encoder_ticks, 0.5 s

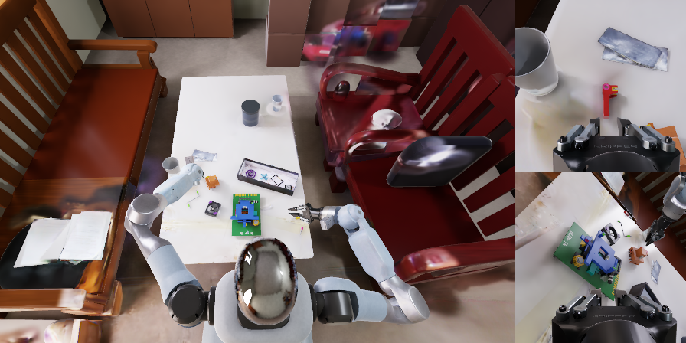R joints -62 31 28 115 -3 16 -56, 422 -160 211, 36 71 -60, 68 24 69, 19. L joints 151 54 -89 -61 -137 22 -32, 716 329 66, 49 10 -87, 21 -98 1, 25. Camera -90 32 1383, 53 -3 -85, -3 -100 2
1347,2400,2362,3361,2012,2227,1410,19,3770,2664,1036,1358,487,2296,1689,25

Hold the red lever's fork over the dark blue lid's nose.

1347,2400,2362,3361,2012,2227,1410,19,3817,2725,1057,1472,479,2296,1744,24
